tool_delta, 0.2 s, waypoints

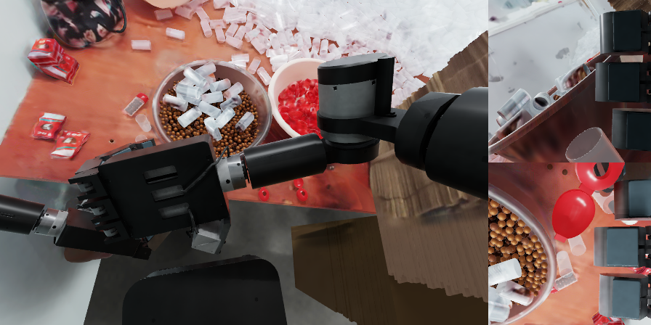R -82 395 86, 1 84 55, 93 19 -31, 21, tips -112 -66 130, -103 -103 125, -70 -110 123, -48 -130 118. L -154 506 122, 32 -8 94, 94 -4 -33, 22, tips -110 68 129, -102 104 125, -71 113 124, -48 131 116. Camera 585, 13 94 32, 99 -13 0

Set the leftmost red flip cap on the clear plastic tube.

R500497498499500500499t500500500i500500500m499499500r500500500 L500500500500500500499t500500500i500500501m500500500r500500500
